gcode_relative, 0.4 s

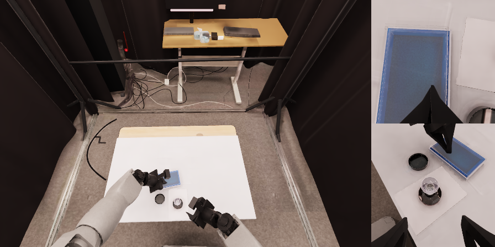R 326 45 118, 40 65 -64, 86 -52 1, 59. L 461 190 32, 14 -55 -82, -96 -27 1, 0. Base. Camera 161 60 1037, 57 2 -82, 2 -100 -1

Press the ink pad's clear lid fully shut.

T1 G91 G1 X0.0 Y0.0 Z0.0 A0.0 B0.0 C0.0 S60.2
T2 G91 G1 X1.1 Y14.7 Z67.2 A-0.2 B-0.9 C0.0 S0.0
